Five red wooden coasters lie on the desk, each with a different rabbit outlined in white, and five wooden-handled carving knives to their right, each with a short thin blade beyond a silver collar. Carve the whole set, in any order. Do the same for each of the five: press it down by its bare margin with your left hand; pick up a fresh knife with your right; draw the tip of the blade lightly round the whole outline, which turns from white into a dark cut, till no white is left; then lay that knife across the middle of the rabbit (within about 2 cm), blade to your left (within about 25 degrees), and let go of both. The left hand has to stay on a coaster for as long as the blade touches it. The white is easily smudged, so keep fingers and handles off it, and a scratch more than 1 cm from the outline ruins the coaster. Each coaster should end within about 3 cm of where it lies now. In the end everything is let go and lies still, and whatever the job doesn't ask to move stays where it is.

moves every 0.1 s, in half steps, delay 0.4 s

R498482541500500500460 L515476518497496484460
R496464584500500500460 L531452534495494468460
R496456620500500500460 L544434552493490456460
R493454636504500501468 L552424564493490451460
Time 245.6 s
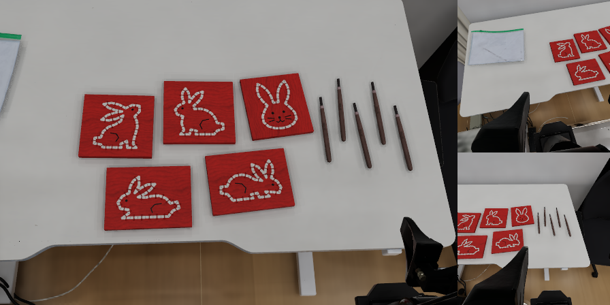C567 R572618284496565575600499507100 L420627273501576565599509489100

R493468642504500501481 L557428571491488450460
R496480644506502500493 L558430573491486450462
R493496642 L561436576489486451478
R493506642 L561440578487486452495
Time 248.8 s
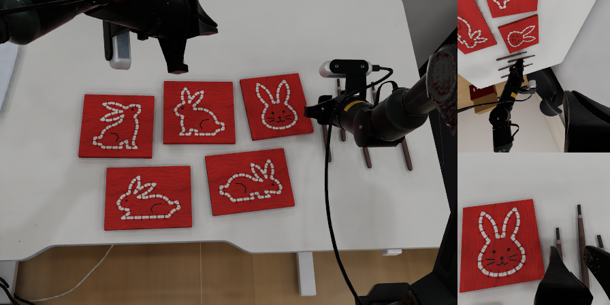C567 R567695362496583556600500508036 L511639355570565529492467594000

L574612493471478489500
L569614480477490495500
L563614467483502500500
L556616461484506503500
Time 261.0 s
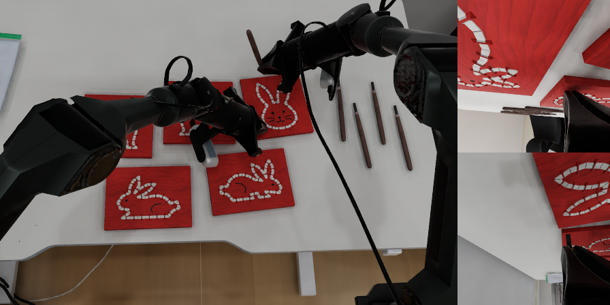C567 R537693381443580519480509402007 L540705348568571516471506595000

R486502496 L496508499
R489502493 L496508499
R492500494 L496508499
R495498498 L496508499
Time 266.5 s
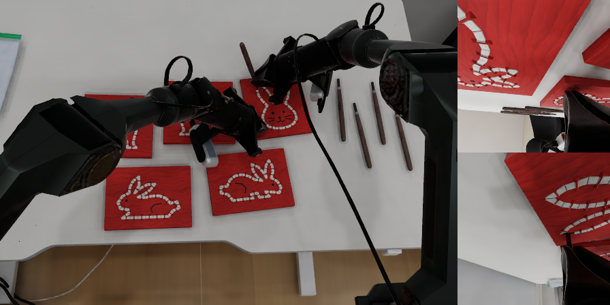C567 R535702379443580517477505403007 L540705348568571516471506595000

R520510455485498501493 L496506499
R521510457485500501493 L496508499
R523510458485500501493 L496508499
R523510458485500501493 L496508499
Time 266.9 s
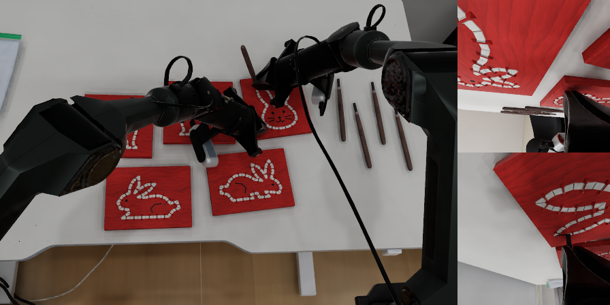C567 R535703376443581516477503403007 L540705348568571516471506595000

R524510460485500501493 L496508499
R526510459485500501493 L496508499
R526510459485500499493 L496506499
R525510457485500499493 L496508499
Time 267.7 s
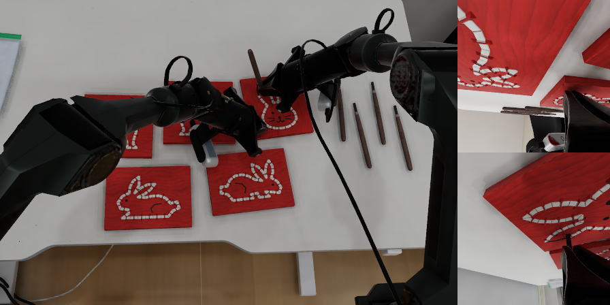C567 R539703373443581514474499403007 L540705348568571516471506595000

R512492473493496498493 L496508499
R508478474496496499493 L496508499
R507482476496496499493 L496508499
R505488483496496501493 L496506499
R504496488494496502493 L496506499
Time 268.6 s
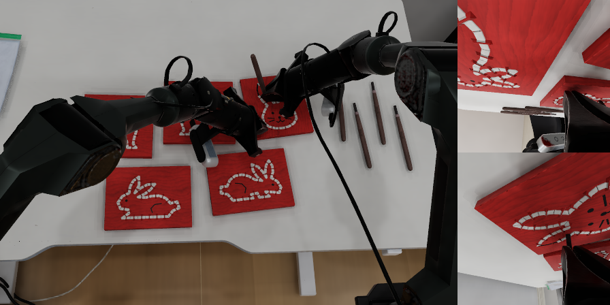C567 R540703370444582513474497404007 L540705348568571516471506595000

R494508466489496500493 L496506499
R495510462489496500493 L496508499
R494508458489494500493 L496508499
R491508457489494500493 L496508499
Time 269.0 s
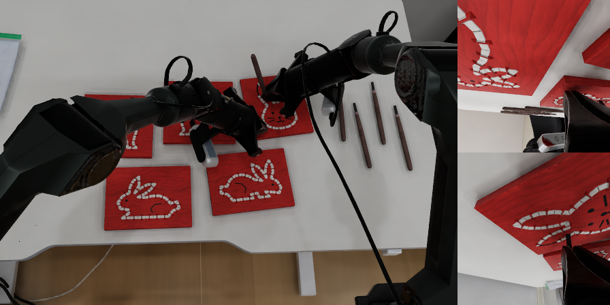C567 R540703370444582512475497403007 L540705348568571516471506595000

R490508453487494500493 L496508499
R488508449486494503493 L496508499
R487508445484492503493 L496506499
R486508443484492503493 L496508499
R486508441482490504493 L496508499
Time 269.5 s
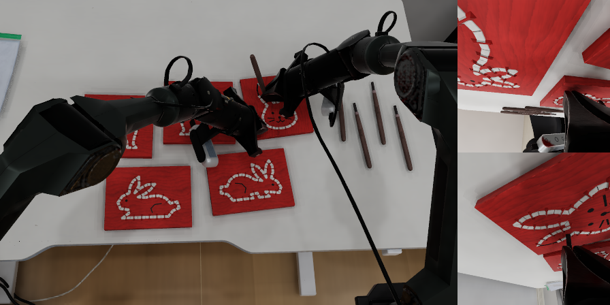C567 R540703370445582513474498403007 L540705348568571516471506595000

R486508437482490502493 L496508499
R484508438482490502493 L496508499
R484508438482490504493 L496508499
R486508443484490503493 L496508499
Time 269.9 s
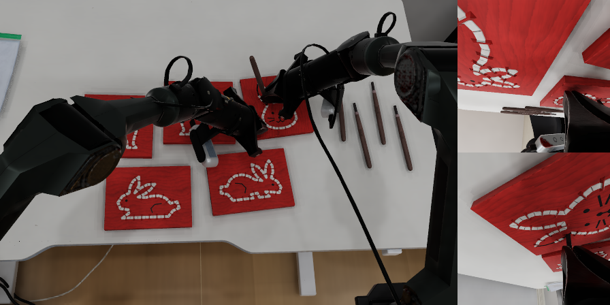C567 R540703369445583512474497404007 L540705348568571516471506595000

R488506447484492503493 L496508499
R489506451484492503493 L496508499
R489492457489492504493 L496508499
R489478463491492503493 L496506499
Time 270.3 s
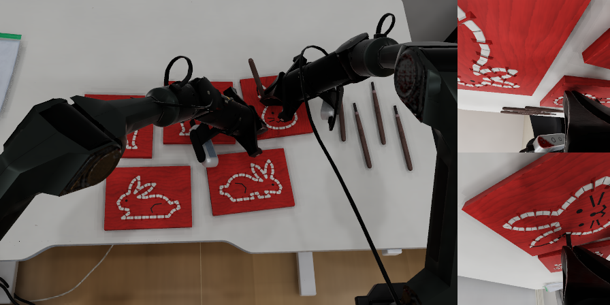C567 R539703368445583511474496403007 L540705348568571516471506595000

R490482465491492503493 L496506499
R490486472493492505493 L496508499
R491488474493494505493 L496508499
R491488475493494505493 L496508499
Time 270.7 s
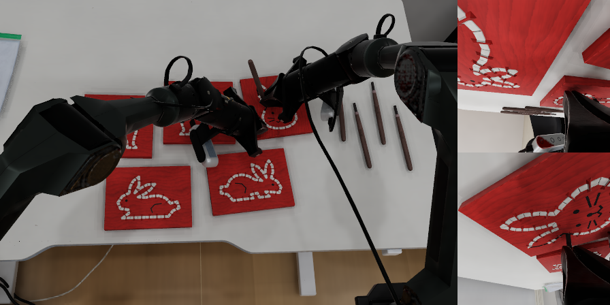C567 R539703367445583510475495403007 L540705348568571516471506595000

R489486476493494505493 L496508499
R490486478493494505493 L496508499
R489486476493494505493 L496508499
R491486475493494505493 L496506499
R491488480493496505493 L496508499
R492488490 L496508499
R496488501 L496508499
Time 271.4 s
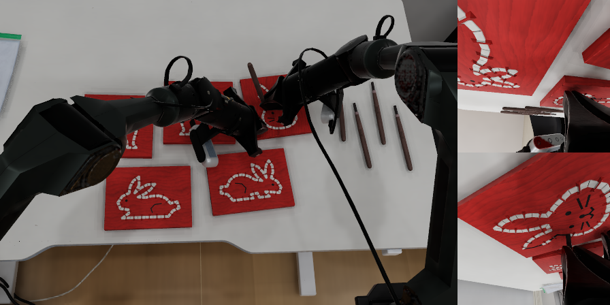C567 R539703365445583509476494403007 L540705348568571516471506595000

R499490509 L496506499
R500490513 L496506499
R501490515 L496508499
R500490513 L496508499
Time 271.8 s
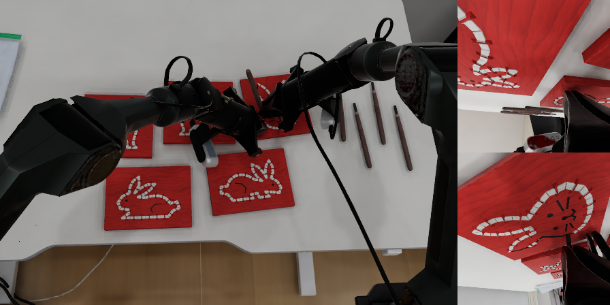C567 R538703361444583503479489403007 L540705348568571516471506595000

R502492512 L496508499
R501496510 L496508499
R501498508 L496508499
R500498506 L496506499
L496508499
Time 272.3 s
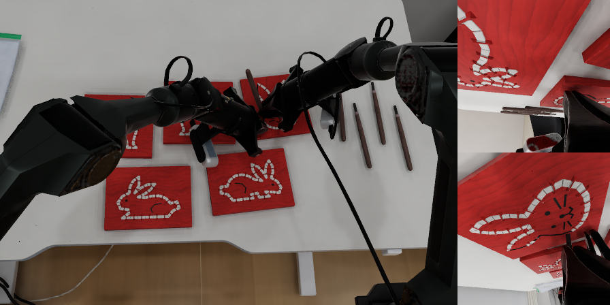C567 R538702361444582503479489403007 L540705348568571516471506595000

L496508499
L496506499
L496508499
L496508499
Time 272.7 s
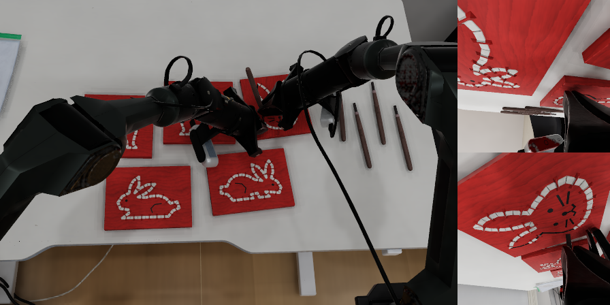C567 R538702361444582504479490403007 L540705348568571516471506595000

R500508500 L496506499
R500514500 L496506499
R501518496497498499493 L496508499
R501522491 L496508499
R502522480493500498493 L496508499
R505518473493500498493 L496508499
R506516470491500499493 L496508499
R506514470491500499493 L496508499
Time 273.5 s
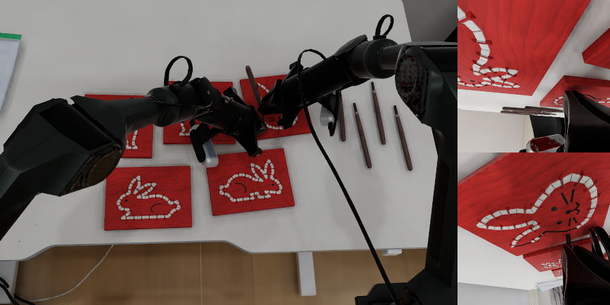C567 R538702362443582504478490403007 L540705348568571516471506595000

R510512473493500498493 L496508499
R516512473493502498493 L496508499
R519512474493502498493 L496508499
R521512480493504498493 L496508499
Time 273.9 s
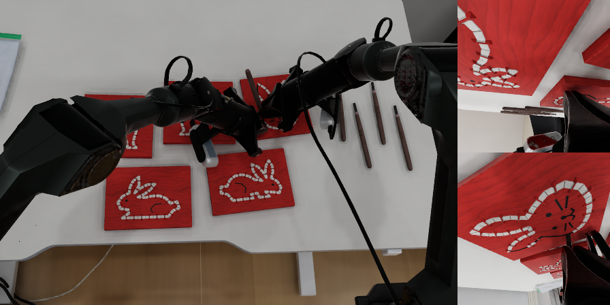C567 R538703361444582503478489403007 L540705348568571516471506595000

R521512480493504498493 L496508499
R520512478493504498493 L496508499
R522512479493504498493 L496508499
R524512483493504498493 L496508499
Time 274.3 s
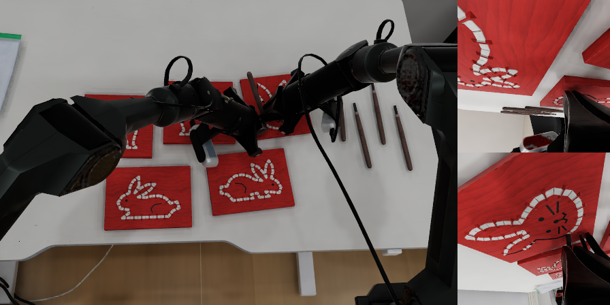C567 R539703359444583502478487403007 L540705348568571516471506595000

R524512485495506498493 L496508499
R526510484495506498493 L496508499
R526510484496506499493 L496506499
R525510487496504499493 L496508499
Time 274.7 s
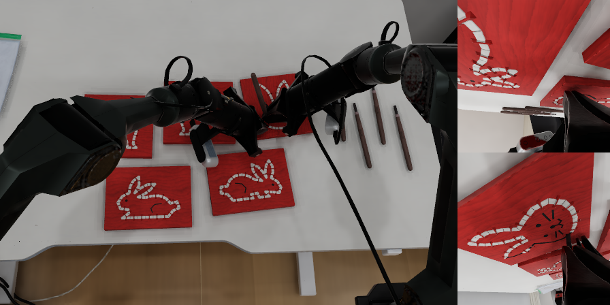C567 R541703358444583502476486404007 L540705348568571516471506595000

R519510489 L496508499
R515510488 L496508499
R508510487 L496508499
R505508485 L496508499
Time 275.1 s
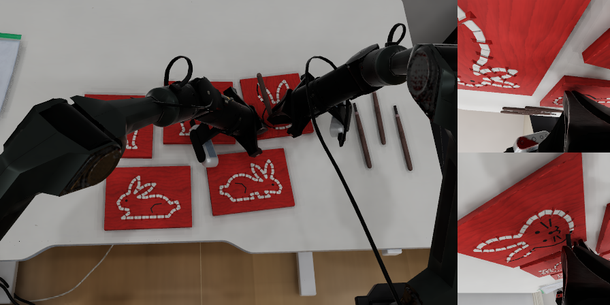C567 R543703357444583502473485405007 L540705348568571516471506595000

R502488487499498498493 L496508499
R499470485502498499493 L496508499
R493468505506496500493 L496506499
R487476524511496500493 L496506499
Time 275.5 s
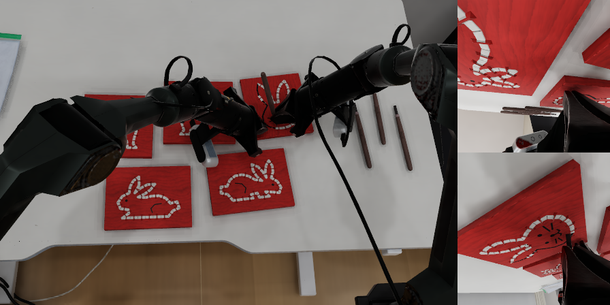C567 R545703358444583503472484405007 L540705348568571516471506595000

R480488541515494499493 L496508499
R477492555517492500493 L496508499
R473496567519492500493 L496508499
R475504566517492500493 L496508499
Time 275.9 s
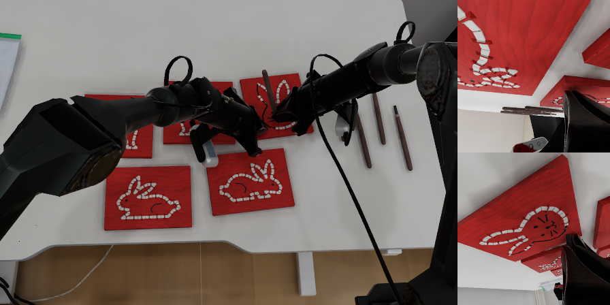C567 R545699358444583504472486405007 L540705348568571516471506595000

R481508543511494500493 L496508499
R485510535510496499493 L496506499
R486508533508496499493 L496508499
R485508535508496499493 L496508499
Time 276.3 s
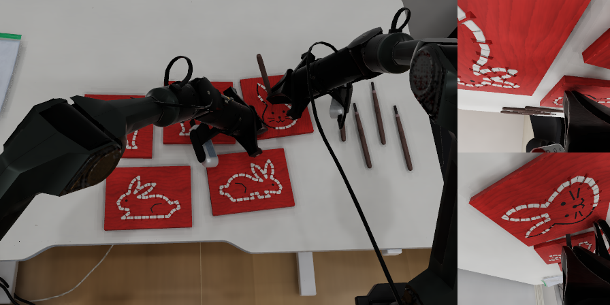C567 R541697367443582511475495403007 L540705348568571516471506595000

R488508526506496500493 L496508499
R489514517 L496508499
R489518512502498499493 L496508499
R491518512502498499493 L496508499
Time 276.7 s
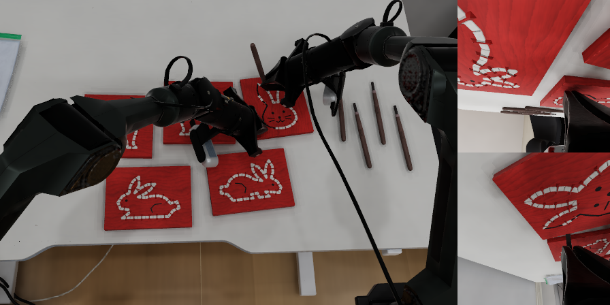C567 R539697374443581515477501403007 L540705348568571516471506595000

R491518512 L496508499
R492516513502498499493 L496508499
R493516511 L496508499
R493516505 L496508499
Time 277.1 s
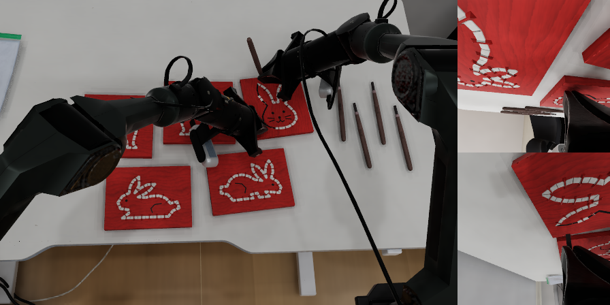C567 R537697378443580517478504403007 L540705348568571516471506595000

R496516499 L496508499
R497514497 L496508499
R497512499 L496508499
R497510499 L496508499
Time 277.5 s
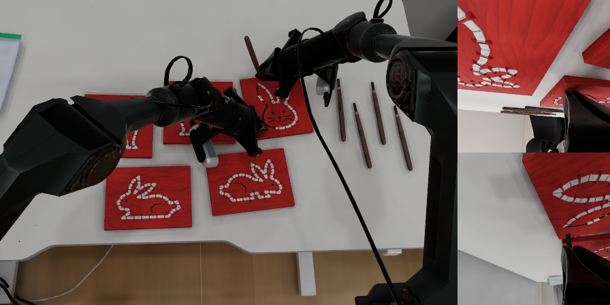C567 R537699380443580518478506403007 L540705348568571516471506595000

R497508499 L496508499
R497508499 L496508499
R497508499 L496508499
R497506499 L496508499
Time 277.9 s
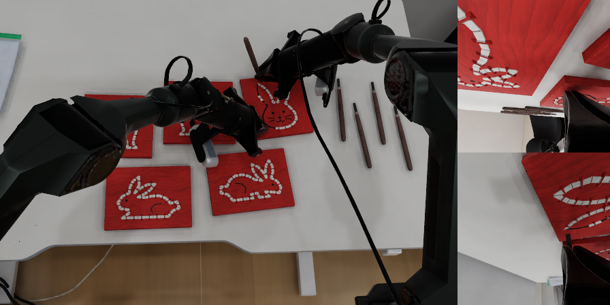C567 R536700380443580517478506403007 L540705348568571516471506595000

R497504499 L496508499
L496506499
L496508499
L496508499
L496508499
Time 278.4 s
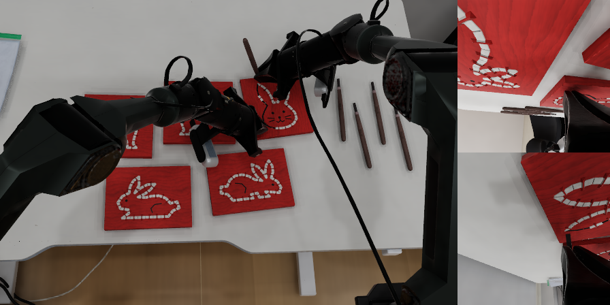C567 R536701380443580517479505402007 L540705348568571516471506595000

L496506499
R502508499 L496506499
R504518499 L496508499
R507522495 L496508499
R509518497498502501493 L496508499
R513514493 L496506499
R519516489494504500493 L496506499
R523516486494504500493 L496508499
R524516485494506500493 L496508499
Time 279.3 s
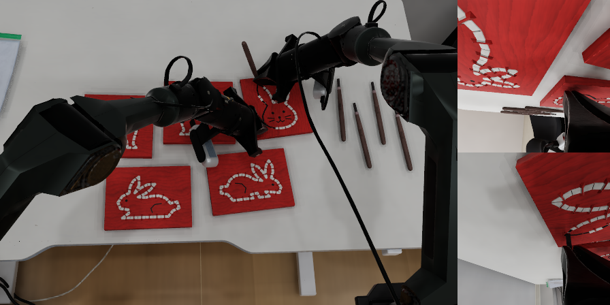C567 R536703380443580516479505402007 L540705348568571516471506595000

R526516482493506498493 L496508499
R527516480493506498493 L496508499
R526516478493504498493 L496508499
R524516477492504496493 L496508499
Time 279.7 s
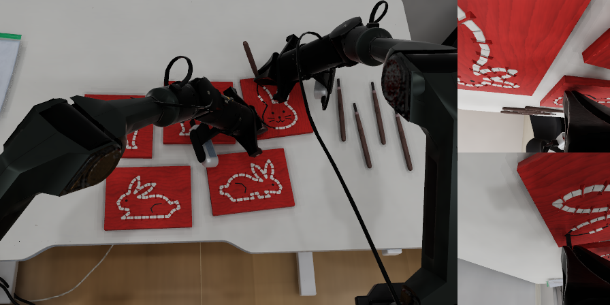C567 R536703380442580516479504402007 L540705348568571516471506595000

R523516475492502496493 L496508499
R523516475492504496493 L496508499
R525516474493502498493 L496508499
R525516474493502498493 L496508499
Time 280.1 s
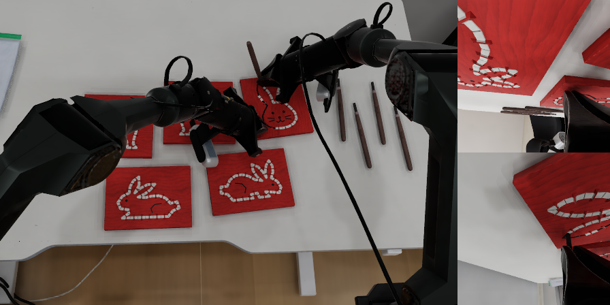C567 R538703379442580516477503403007 L540705348568571516471506595000

R523516475492502496493 L496508499
R520516472490502497493 L496508499
R519516470490502497493 L496506499
R518516468490502497493 L496506499
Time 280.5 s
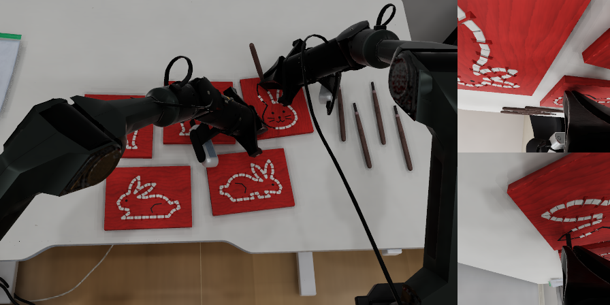C567 R539703377442580516475501403007 L540705348568571516471506595000

R517516469490502497493 L496508499
R514516467491500499493 L496508499
R512516468491500499493 L496508499
R511516466490500497493 L496508499
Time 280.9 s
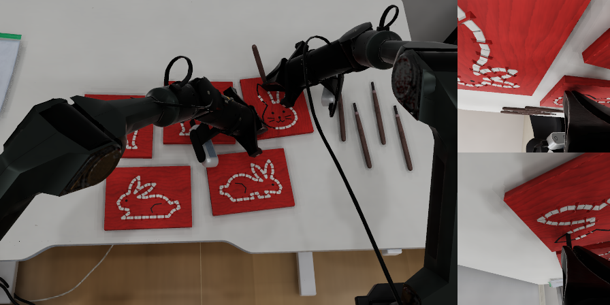C567 R541703376443581515475500403007 L540705348568571516471506595000

R511516464490500497493 L496508499
R511516464490500497493 L496508499
R511514464491500499493 L496506499
R513516466491500499493 L496508499
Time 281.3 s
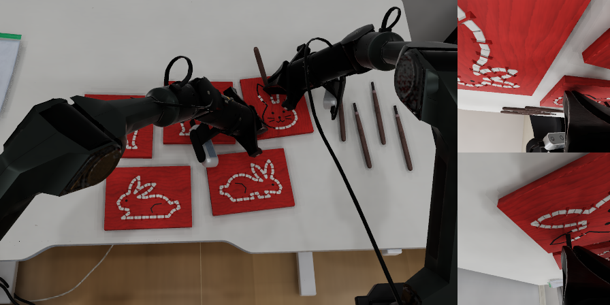C567 R541703374443581514474498403007 L540705348568571516471506595000

R513516470493500498493 L496508499
R512514474493500498493 L496508499
R509514478493500498493 L496508499
R510512481 L496506499
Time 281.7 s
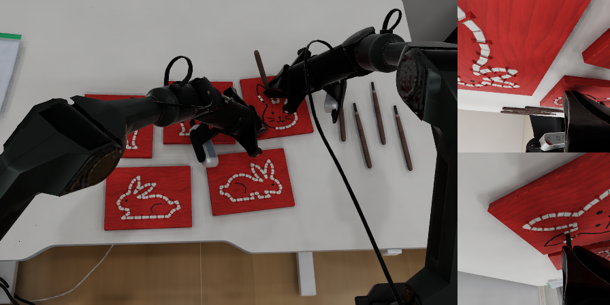C567 R542703372443581512474496404007 L540705348568571516471506595000

R511496483497500499493 L496506499
R512482485 L496508499
R511486488 L496508499
R509492495 L496508499
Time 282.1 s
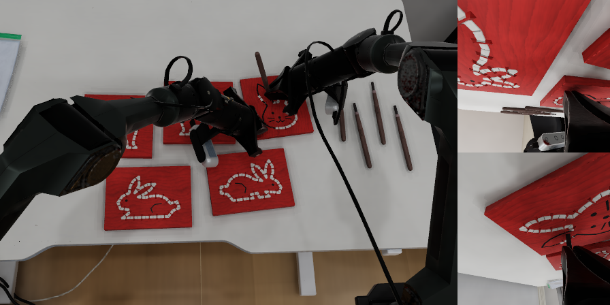C567 R542703371443581512474496404007 L540705348568571516471506595000

R506502498 L496506499
R506510498 L496508499
R510514499498504501493 L496508499
R515516501 L496508499
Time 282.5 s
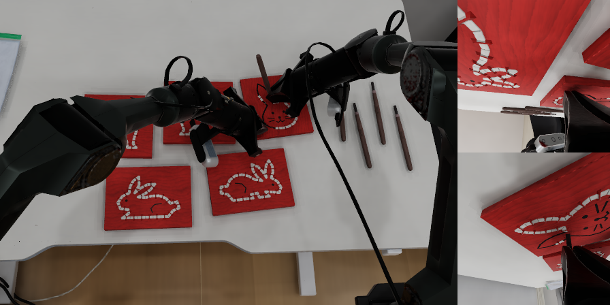C567 R543702370444582511475495403007 L540705348568571516471506595000

R522512503498506501493 L496506499
R529512503497508499493 L496508499
R531512504499508498493 L495508498
R529512503499508498493 L496508499
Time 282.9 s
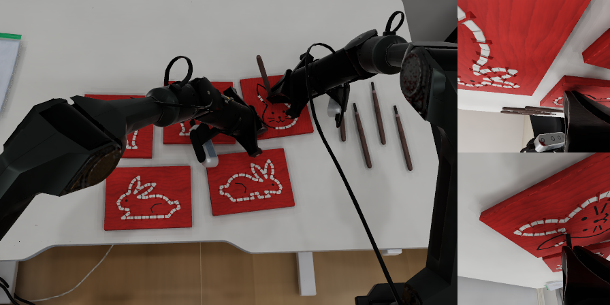C567 R543703369444582510474494403007 L540705348568571516471506595000

R529512503499506498493 L496508499
R526512501499506498493 L496508499
R523512500499506498493 L496508499
R519512500 L496508499
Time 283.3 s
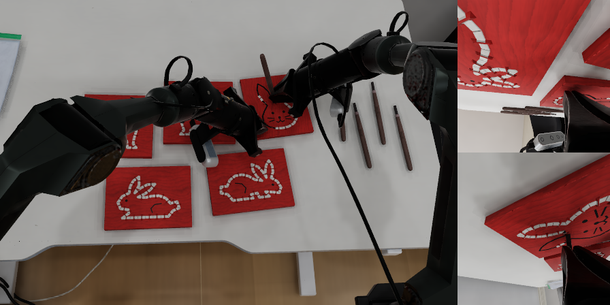C567 R544703370443582511473494404007 L540705348568571516471506595000

R516512498 L496508499
R512510498 L496508499
R509490497501502497493 L496508499
R504468494504500499493 L496506499
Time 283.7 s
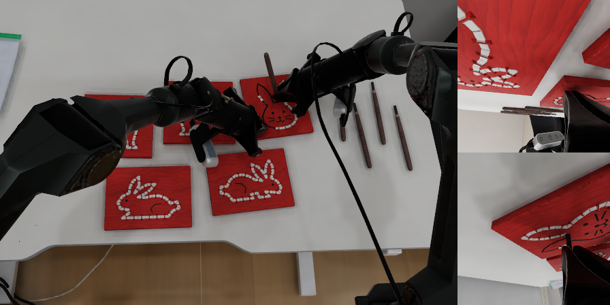C567 R546703370443582512471494404007 L540705348568571516471506595000

R506468511508502499493 L496508499
R506468530513502500493 L496508499
R508476548515502499493 L496508499
R511480555515502499493 L496508499
R510484554515502499493 L496508499
R510492539511502500493 L496508499
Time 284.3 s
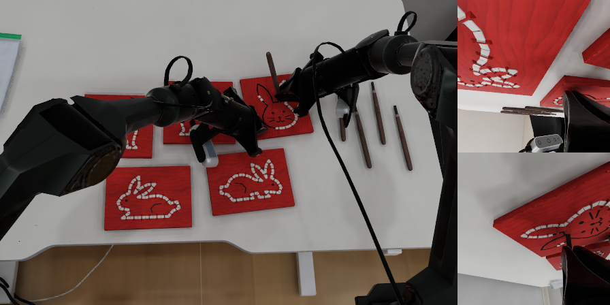C567 R547701370444582513471495405007 L540705348568571516471506595000

R505498521 L496506499
R504502518 L496506499
R504504518 L496508499
R503504520 L496508499
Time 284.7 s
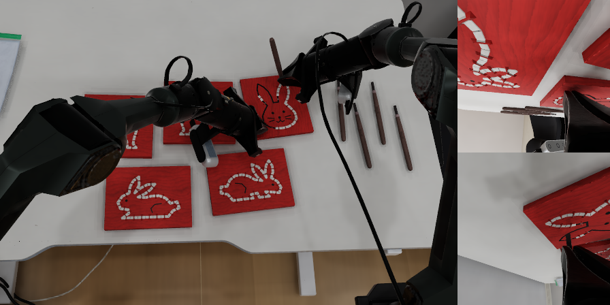C567 R548698378445581520470502405007 L540705348568571516471506595000

R504506518 L495508498
R503504514503500501493 L495508498
R501504508 L496508499
R499504503 L496508499
